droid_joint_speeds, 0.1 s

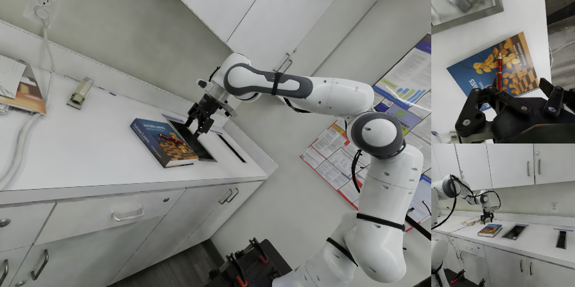R joints 20 27 -10 -93 7 117 -65, 651 146 127, -4 2 -100, -95 31 5, 88. Camera 176 791 401, 46 -84 -29, -60 -53 60

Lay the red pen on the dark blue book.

[0.01, 0.00, -0.01, 0.02, 0.01, -0.01, 0.00, 0.01]
